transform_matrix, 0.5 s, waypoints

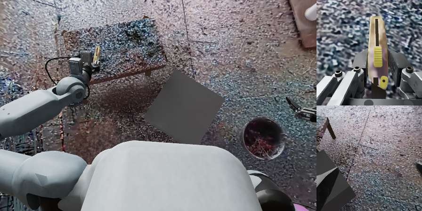R 307 -449 537, 76 31 -58, 39 -92 2, 101. L 485 336 284, 72 -1 -70, -1 -100 0, 26. Camera 109 14 1202, 18 1 -98, 7 -100 0
right matrix: 0.522 0.393 0.757 0.307 0.243 -0.919 0.309 -0.449 0.817 0.023 -0.576 0.537; gripper: 0.101
left matrix: 0.695 -0.015 0.719 0.485 -0.010 -1.000 -0.011 0.336 0.719 0.001 -0.695 0.284; gripper: 0.026

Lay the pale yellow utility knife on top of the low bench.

left matrix: 0.696 -0.014 0.718 0.487 -0.009 -1.000 -0.010 0.338 0.718 0.000 -0.696 0.263; gripper: 0.000
